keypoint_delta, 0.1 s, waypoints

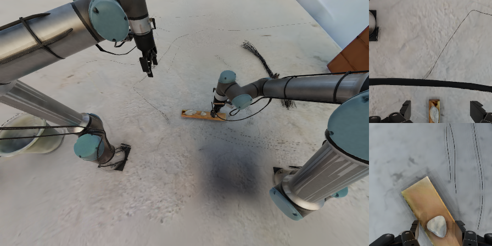R 194 702 475, 0 100 0, -62 0 -78, 57. L -165 384 520, 0 100 0, 13 0 99, 87. Camera 747, -3 87 50, 100 3 0

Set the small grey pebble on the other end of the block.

R501497499495500498501500505 L500499500500500505498500496
